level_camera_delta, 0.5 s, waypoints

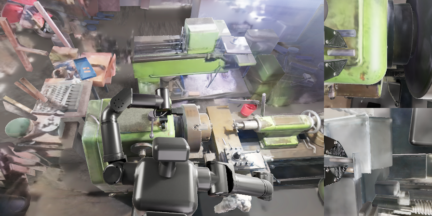R 469 1485 356, 17 97 15, -7 -14 99, 13. L 32 1134 613, 1 100 0, 7 0 -100, 21. Camera 1154, 2 83 56, 100 -2 0

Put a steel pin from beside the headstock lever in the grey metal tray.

R481449509500498500507 L497467501500500501502
